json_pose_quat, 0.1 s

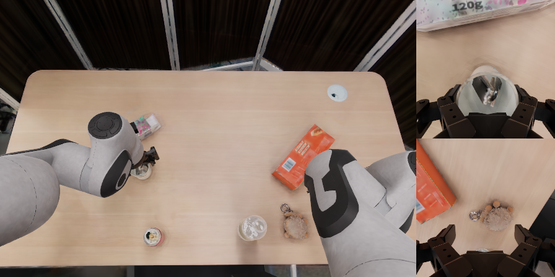R 267 -397 135, -5 17 -98, -96 -28 0, 85. L 437 113 51, 0 0 -100, 35 -94 0, 71. Camera 191 -74 890, 37 -4 -93, -7 -100 2
{"right": {"position": [0.267, -0.397, 0.135], "rotation": [0.054, -0.796, 0.599, 0.070], "gripper": 0.085}, "left": {"position": [0.437, 0.113, 0.051], "rotation": [0.001, 0.984, 0.180, -0.002], "gripper": 0.071}}

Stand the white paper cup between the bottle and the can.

{"right": {"position": [0.267, -0.398, 0.135]}, "left": {"gripper": 0.062}}
